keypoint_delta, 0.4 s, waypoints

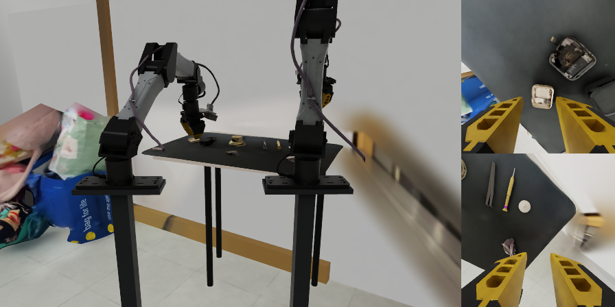R 277 151 1129, 7 97 22, 97 -12 23, 34. L -145 285 1312, 3 99 14, 53 11 -84, 47. Camera 312, 0 27 96, 100 0 0

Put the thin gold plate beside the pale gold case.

R500500500496501499504500501 L518440464527496525486499501
